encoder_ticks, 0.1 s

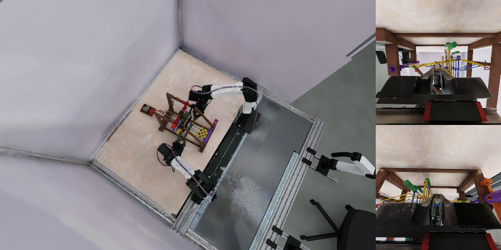R joints 26 102 77 -58 -13 112, 295 -80 108, -1 28 -96, -100 -8 -1, 16. L joints -12 92 51 -33 43 -112, 280 109 106, 7 -70 -71, 100 8 2, 16. Camera 128 300 1298, 15 -24 -96, -84 -54 1
2343,3203,2922,1384,1899,3321,16,1916,3090,2623,1674,2536,778,16

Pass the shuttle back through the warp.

2343,3203,2922,1384,1899,3321,0,1916,3088,2625,1670,2535,778,31
